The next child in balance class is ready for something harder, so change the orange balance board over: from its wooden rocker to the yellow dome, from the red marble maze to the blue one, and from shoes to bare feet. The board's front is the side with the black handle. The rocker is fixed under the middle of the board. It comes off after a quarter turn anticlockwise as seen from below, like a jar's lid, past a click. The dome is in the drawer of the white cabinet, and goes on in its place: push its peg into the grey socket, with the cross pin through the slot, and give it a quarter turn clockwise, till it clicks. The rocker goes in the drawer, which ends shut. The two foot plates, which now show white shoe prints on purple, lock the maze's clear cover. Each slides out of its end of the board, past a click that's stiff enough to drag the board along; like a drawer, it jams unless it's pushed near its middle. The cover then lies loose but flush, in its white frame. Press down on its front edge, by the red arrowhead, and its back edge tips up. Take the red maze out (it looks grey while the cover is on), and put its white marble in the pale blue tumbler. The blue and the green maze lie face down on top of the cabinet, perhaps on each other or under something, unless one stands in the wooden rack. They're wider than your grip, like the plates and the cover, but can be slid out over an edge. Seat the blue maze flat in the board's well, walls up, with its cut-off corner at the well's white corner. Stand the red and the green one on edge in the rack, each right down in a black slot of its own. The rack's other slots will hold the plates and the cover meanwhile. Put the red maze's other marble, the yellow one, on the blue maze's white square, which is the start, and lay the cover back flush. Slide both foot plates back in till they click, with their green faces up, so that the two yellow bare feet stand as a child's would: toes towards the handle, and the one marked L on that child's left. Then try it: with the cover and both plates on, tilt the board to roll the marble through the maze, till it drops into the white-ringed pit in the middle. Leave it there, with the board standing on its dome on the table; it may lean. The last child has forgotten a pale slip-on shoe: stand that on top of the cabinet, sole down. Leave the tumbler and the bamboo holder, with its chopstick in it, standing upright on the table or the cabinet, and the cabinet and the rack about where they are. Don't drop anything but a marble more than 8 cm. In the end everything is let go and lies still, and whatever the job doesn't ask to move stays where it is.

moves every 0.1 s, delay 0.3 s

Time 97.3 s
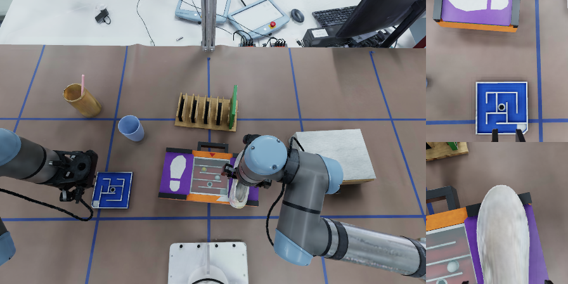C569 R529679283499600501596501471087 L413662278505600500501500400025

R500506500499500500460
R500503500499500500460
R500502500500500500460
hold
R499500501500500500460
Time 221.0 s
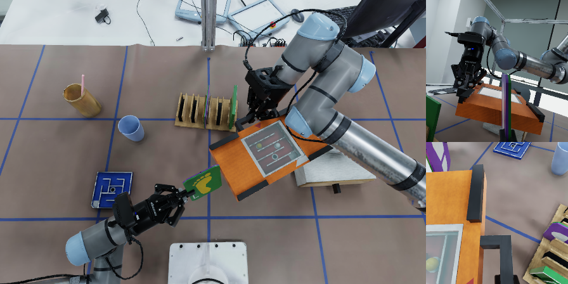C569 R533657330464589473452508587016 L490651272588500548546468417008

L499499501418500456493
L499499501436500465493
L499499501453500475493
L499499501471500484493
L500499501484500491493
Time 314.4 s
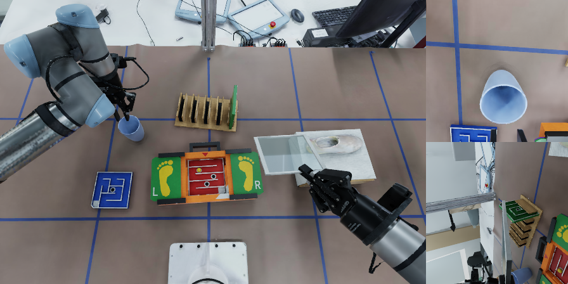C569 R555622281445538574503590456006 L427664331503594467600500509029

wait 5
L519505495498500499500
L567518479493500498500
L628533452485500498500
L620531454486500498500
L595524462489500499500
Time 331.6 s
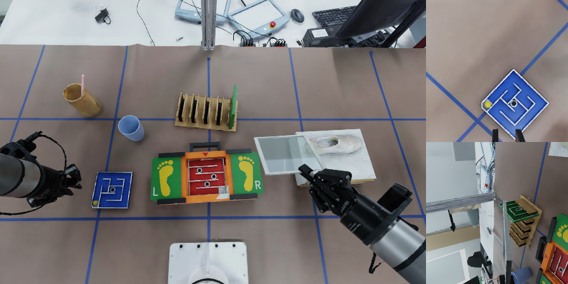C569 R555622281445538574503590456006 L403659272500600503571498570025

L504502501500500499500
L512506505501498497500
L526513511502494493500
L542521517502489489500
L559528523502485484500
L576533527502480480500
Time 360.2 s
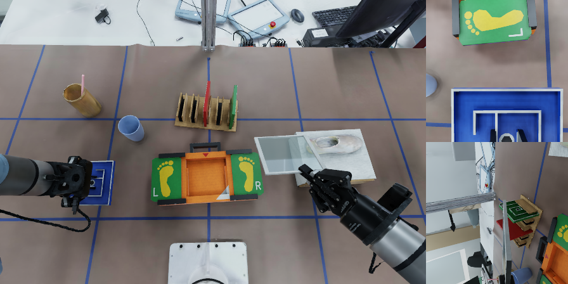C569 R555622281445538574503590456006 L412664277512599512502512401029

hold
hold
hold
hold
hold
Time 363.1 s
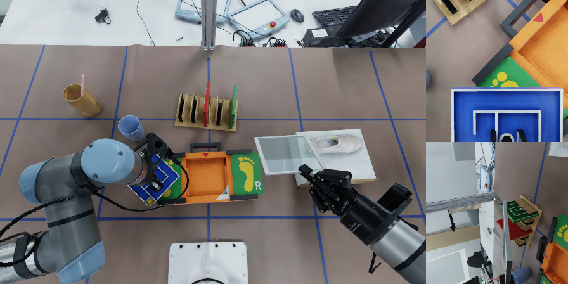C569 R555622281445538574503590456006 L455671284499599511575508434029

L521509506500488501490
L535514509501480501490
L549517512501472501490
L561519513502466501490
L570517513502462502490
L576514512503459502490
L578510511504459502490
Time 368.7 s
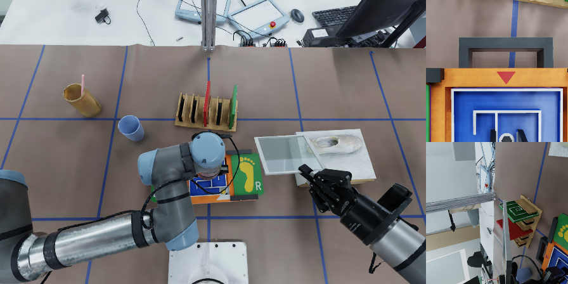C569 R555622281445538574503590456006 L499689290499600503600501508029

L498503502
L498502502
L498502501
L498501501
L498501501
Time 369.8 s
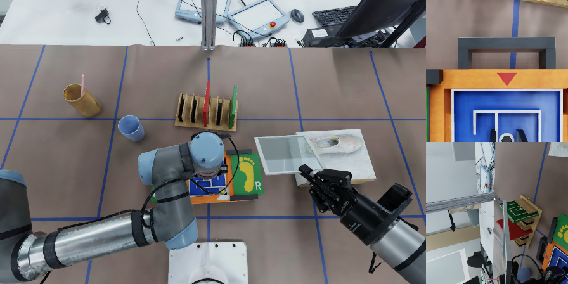C569 R555622281445538574503590456006 L499691290499600502600501508029

L501501500499500500490
L501503501
L501505501
L501506501
L501507500
L501507500
L501506500
L501504500
L501503499500500499514
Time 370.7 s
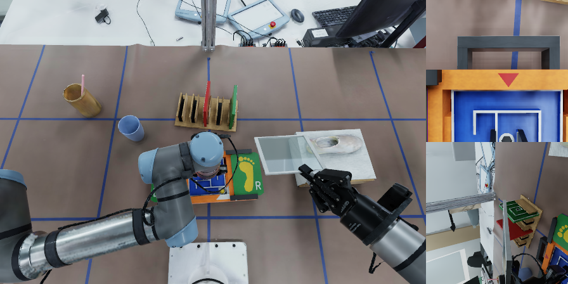C569 R555622281445538574503590456006 L498692290499600501600501508029

L501501499500500499507
L501501499500500499507
L501500499500500499507
L501500499500500500507
hold
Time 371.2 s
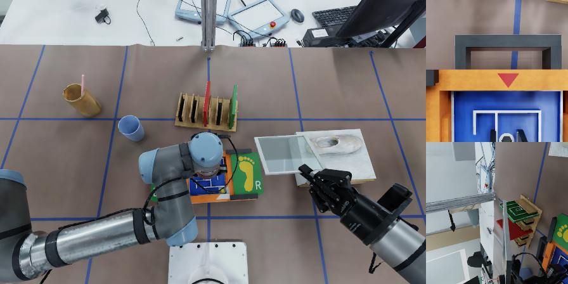C569 R555622281445538574503590456006 L499693291499600502600501508029

hold
hold
hold
hold
hold
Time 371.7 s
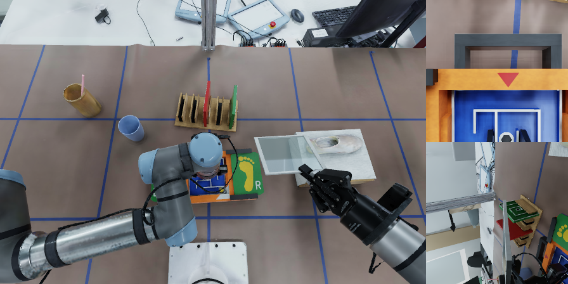C569 R555622281445538574503590456006 L499694290500600502600500508036

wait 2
L499490500
L499480500
L491465500
L483454501
L475446502500500500495
L468442501500500500495
L465440501500500500492
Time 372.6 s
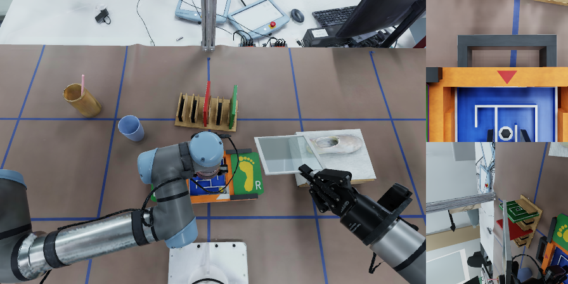C569 R555622281445538574503590456006 L499689290499600501600501508036

L464438501
L472453501500500500495
L480468501
L488482501
L493491501
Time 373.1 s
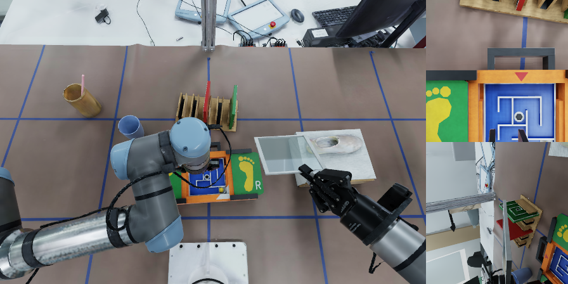C569 R555622281445538574503590456006 L490672290499600501600501508030

L496496501
L498498501
hold
hold
hold
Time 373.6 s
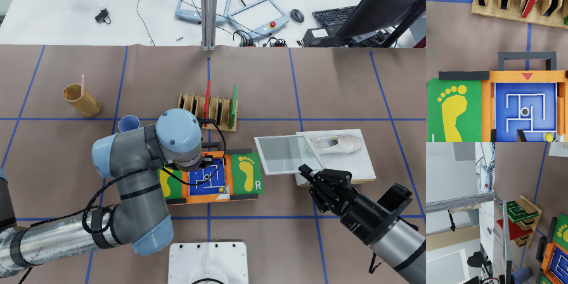C569 R555622281445538574503590456006 L486666290499600501600501508028

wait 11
L498500500
L496501500500503500500
L493502499500507500500
L488504499500512501500
L483506499500517501500
L478508499499522502500
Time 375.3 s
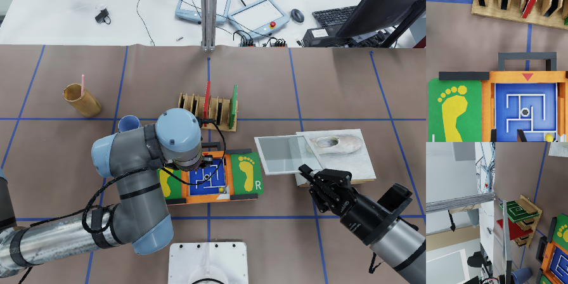C569 R555622281445538574503590456006 L486666290499600501600501507028

L474509498499527502500
L470510498499531502500
L466510498499534503500
L463510498499537503500
L461510497498540503500
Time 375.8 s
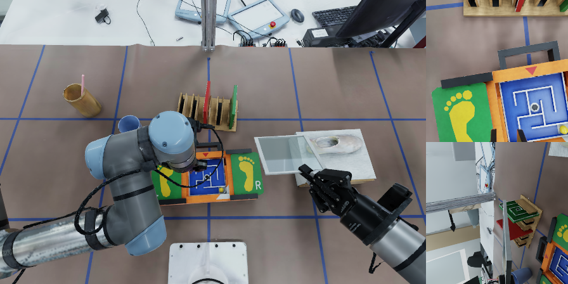C569 R555622281445538574503590456006 L482668289498600501600502492028

L459510497498542503500
L458510497498543503500
L458510496497543503500
L458509496497543503500
L458508495497543503500
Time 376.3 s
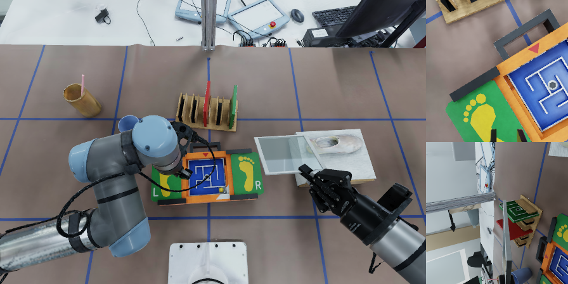C569 R555622281445538574503590456006 L472671288496600501589504455028

L459507495497542503500
L461506495497541502500
L463505495496539502500
L465504496496536502500
L468504496497533502500
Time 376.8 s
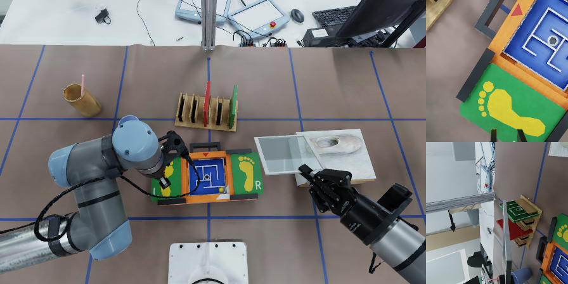C569 R555622281445538574503590456006 L460674286493600500561505421028

L472503496497529502500
L476502497498525501500
L481501498498520501500
L486501499498514501500
L491500500499509501500
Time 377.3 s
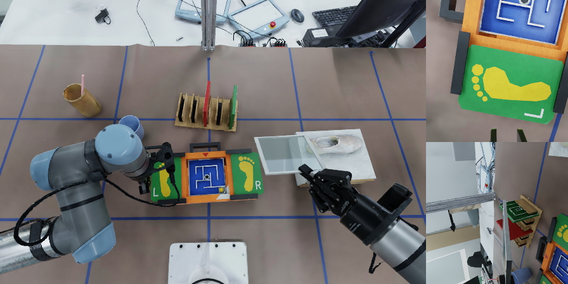C569 R555622281445538574503590456006 L449676284490600499524502403028

L494500500499505500500
L496500500
L497500501
hold
hold
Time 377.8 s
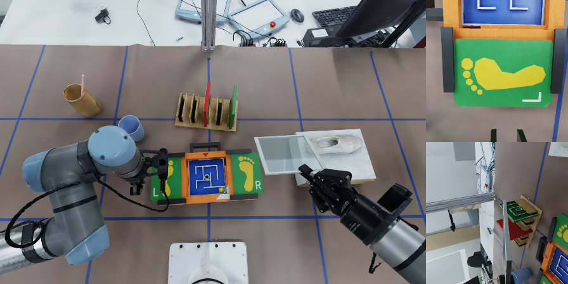C569 R555622281445538574503590456006 L445676284489599499509500400028

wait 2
R497505499
R489519497
R477539495
R461561493
R443580491
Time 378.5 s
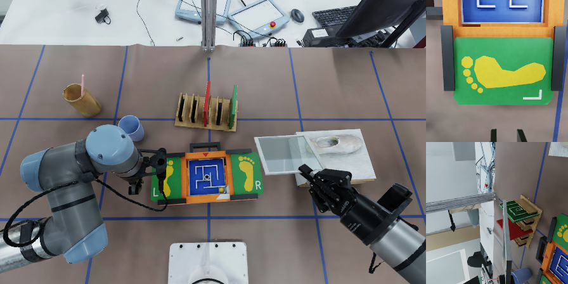C569 R555622281445538574503590456006 L444676284490599499508500400028

R425592491501499500494
R410597492
R426574494
R419570496
R415563498
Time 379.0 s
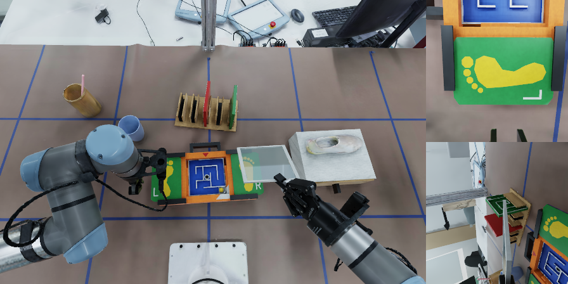C569 R542640278445538574503590456006 L444676284490599499509500400028

R411558499
R415549500
R432536501
R453523501
R472513501
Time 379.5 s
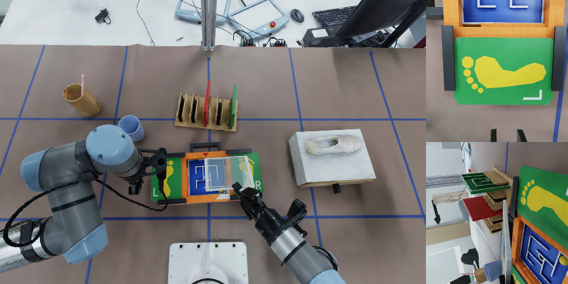C569 R520661277444538574503590457006 L444676284490599499509500400028

R485507501
R493503501
R497502501
hold
hold
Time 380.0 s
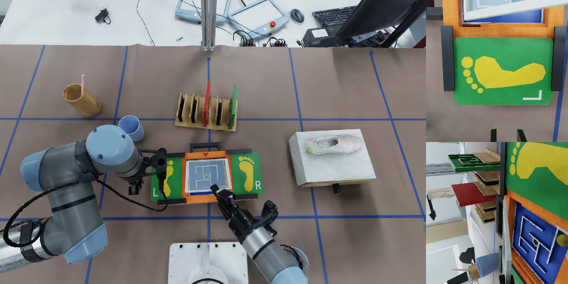C569 R503669277444538574503590457006 L445676284490599499509500400028

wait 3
R501503501
R501506503500500501494
R501509505
R501512506500500502494
R500512505
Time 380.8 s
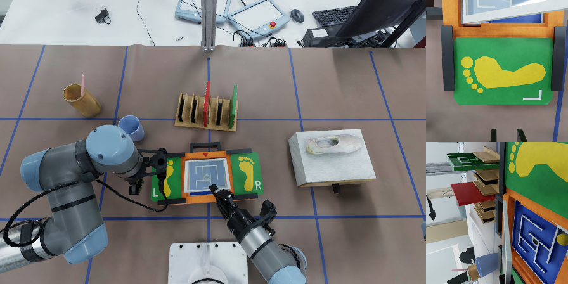C569 R503670277444538574503590457006 L445676284490599499509500400028

R500512504
R499512503
R499512502
R499511502
R499510503
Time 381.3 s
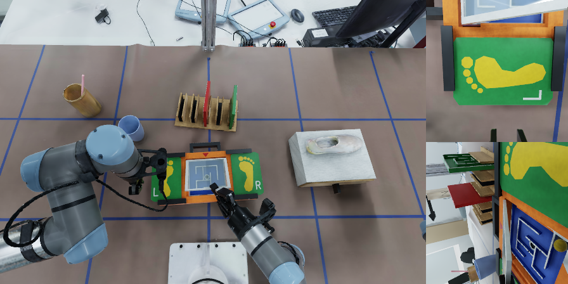C569 R503673278444537574502590457006 L445676284490599499509500400028

R499508504
R499507505
R499505504
R499503503
R499502501
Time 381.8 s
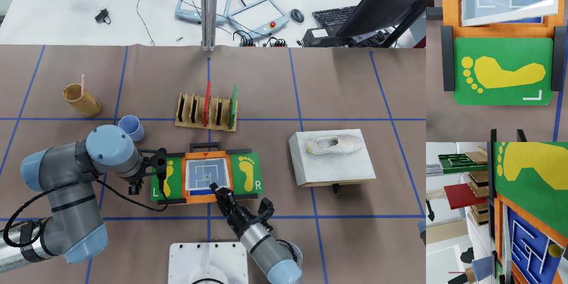C569 R503676279443537574501590456006 L445676284490599499509500400028

hold
R500500500500500500515
R500500500500500500515
R500500500500500500515
R500500500500500500515
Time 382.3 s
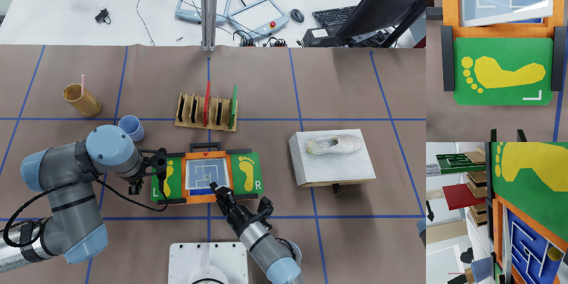C569 R503677280443537574501590456006 L445676284490599499509500400028

R500500500500500500509
hold
hold
hold
hold
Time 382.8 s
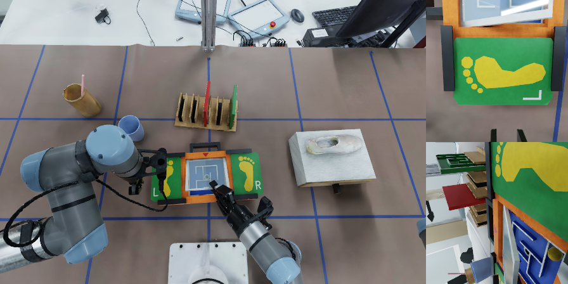C569 R503678280443537574501590456021 L445676284490599499509500400028

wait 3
R500501499499498497500
R500503497499497493500
R500504496498496490500
R500505496497495488500
R500506495497495486500
R500506495496494486500
R500506495496494486500
R501506495496494486500
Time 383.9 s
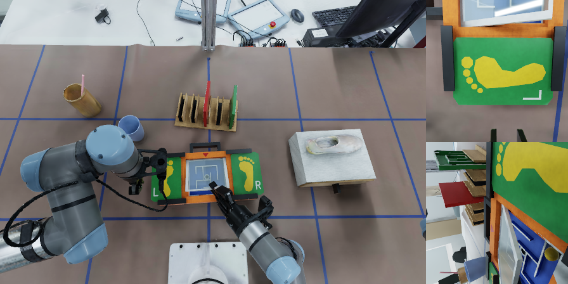C569 R503679279444542572509589455020 L445676284490599499509500400028

R501506495496494486500
R501506495496495486500
R501506495496494486500
R501506495496494486500
R501507494494494487500
